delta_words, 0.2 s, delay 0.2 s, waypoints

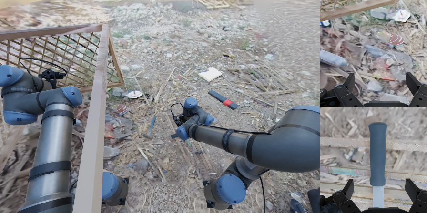R 177 852 499, 0 100 0, -38 0 92, 88. L -497 504 487, 2 87 49, 100 -1 -2, 87. Camera 920, -1 76 65, 100 1 0

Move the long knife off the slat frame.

R down 20 tipaway 0 close 30
